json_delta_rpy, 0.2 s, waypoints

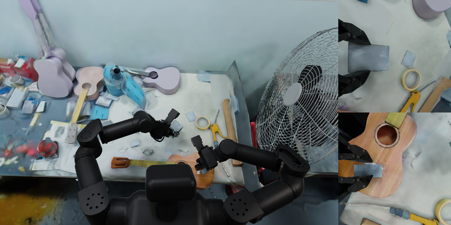R 266 -190 99, 8 0 -100, 42 -90 4, 33. L 486 -22 84, 39 -31 -87, -62 -79 0, 65. Camera -44 1 1249, 49 0 -87, 3 -100 1

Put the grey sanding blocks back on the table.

{"right": {"position": {"x": -7.5, "y": 1.5, "z": -11.7}, "rotation": {"roll": 0.0, "pitch": 0.5, "yaw": 0.2}, "grip": 0.20}, "left": {"position": {"x": 29.5, "y": 21.0, "z": -8.8}, "rotation": {"roll": 0.4, "pitch": 0.1, "yaw": 2.0}, "grip": 0.49}}
